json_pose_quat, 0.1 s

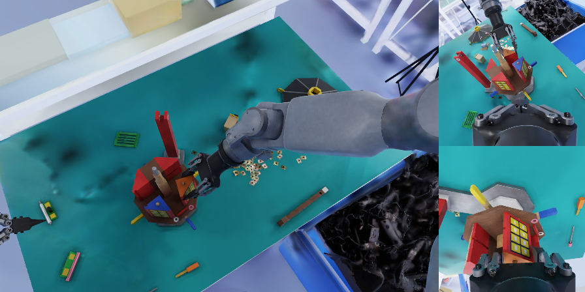R 431 73 148, -16 68 -72, -98 -20 4, 47. L 346 339 303, 27 -66 -70, -95 -5 -32, 0. Camera 167 11 906, 45 -5 -89, -12 -99 0
{"right": {"position": [0.431, 0.073, 0.148], "rotation": [0.226, -0.712, 0.593, 0.301], "gripper": 0.047}, "left": {"position": [0.346, 0.339, 0.303], "rotation": [0.136, 0.625, -0.677, 0.363], "gripper": 0.000}}

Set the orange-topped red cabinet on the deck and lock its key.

{"right": {"position": [0.434, 0.072, 0.148], "rotation": [0.204, -0.752, 0.542, 0.316], "gripper": 0.003}}
